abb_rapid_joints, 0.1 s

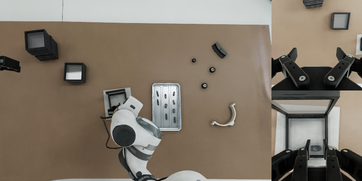R joints 58 23 -15 -117 -16 156 51, 486 47 30, 34 6 -94, 17 -99 -1, 27. L joints 1 0 -3 -97 -1 101 1, 581 421 315, 3 -1 -100, 0 -100 1, 88. Camera 427 7 886, 15 -3 -99, 0 -100 3
T_ROB_R: MoveAbsJ [57.8,22.7,-14.7,-117.4,-16.5,156.1,51.2], vmax, fine, tool0;
T_ROB_R: g_MoveTo 26.8;
T_ROB_L: MoveAbsJ [0.9,0.1,-3.4,-96.9,-0.7,100.6,0.9], vmax, fine, tool0;
T_ROB_L: g_MoveTo 87.6;

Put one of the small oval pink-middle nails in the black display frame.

T_ROB_R: MoveAbsJ [54.3,18.2,-12.3,-119.8,-14.3,154.6,42.6], vmax, fine, tool0;
T_ROB_R: g_MoveTo 26.7;
